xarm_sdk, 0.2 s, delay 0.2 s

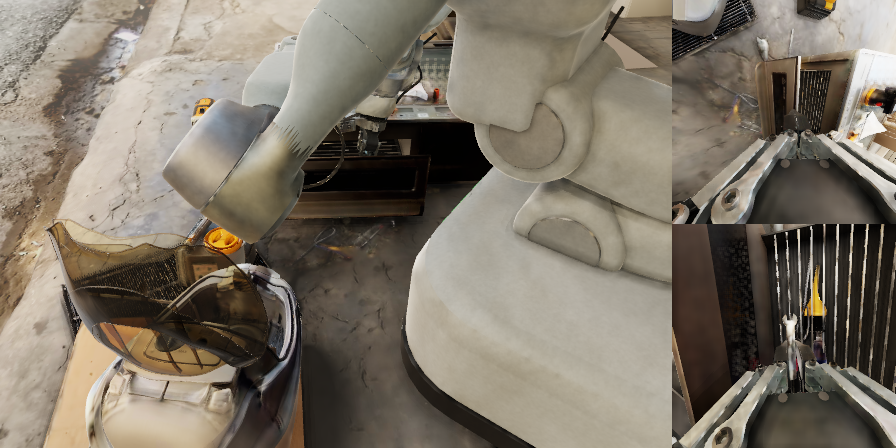R 324 -104 93, 6 25 -97, 62 -77 -17, 12. L 373 25 207, 33 -41 -85, 53 -67 52, 0. Camera -210 729 795, 45 -62 -65, -81 -58 0
right.set_servo_cartesian([324.5, -103.6, 93.1, -170.2, -11.5, 37.0])
right.set_gripper_position(97)
left.set_servo_cartesian([372.9, 25.3, 206.8, 148.4, 0.0, 38.6])
left.set_gripper_position(0)

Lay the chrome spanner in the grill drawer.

right.set_servo_cartesian([366.7, -77.7, 64.9, -169.9, -11.8, 36.4])
right.set_gripper_position(0)
left.set_servo_cartesian([360.4, 30.6, 160.0, 147.9, -0.1, 38.3])
